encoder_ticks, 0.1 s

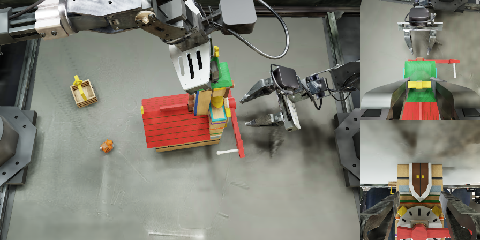R joints -37 -1 68 -61 -45 23, 75 -147 69, -12 86 -50, -99 -14 0, 54. L joints 4 11 -19 4 70 -2, 59 -43 293, 8 -49 -87, -99 -15 -1, 28. Camera -267 12 839, 38 0 -92, 1 -100 0
1623,2034,2818,1356,1540,2309,54,2089,2171,1828,2092,2840,2022,28

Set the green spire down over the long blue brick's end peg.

1623,2034,2818,1356,1540,2309,54,2089,2169,1841,2092,2832,2021,0
